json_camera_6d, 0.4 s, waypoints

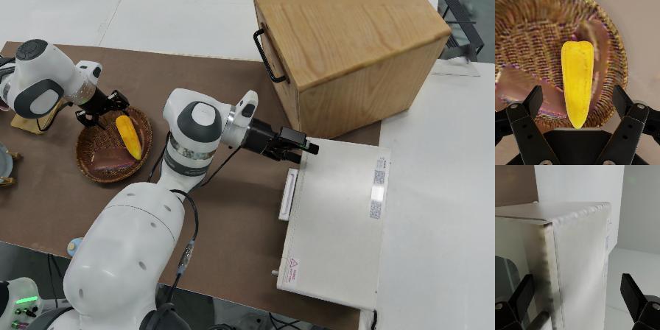R 147 -21 765, 92 33 20, 28 -22 -94, 87. L -424 -142 1034, 18 35 92, 87 -49 2, 84. Camera 925, -18 -35 -92
{"right": {"position": [0.147, -0.021, 0.765], "rotation": [0.265, -0.919, 0.292, 0.278, -0.218, -0.936], "gripper": 0.087}, "left": {"position": [-0.424, -0.142, 1.034], "rotation": [-0.458, -0.798, 0.392, 0.871, -0.491, 0.017], "gripper": 0.084}}

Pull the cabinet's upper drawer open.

{"right": {"position": [0.094, -0.046, 0.764], "rotation": [0.195, -0.927, 0.319, 0.273, -0.261, -0.926], "gripper": 0.087}, "left": {"position": [-0.424, -0.142, 1.034], "rotation": [-0.456, -0.799, 0.392, 0.872, -0.489, 0.017], "gripper": 0.085}}
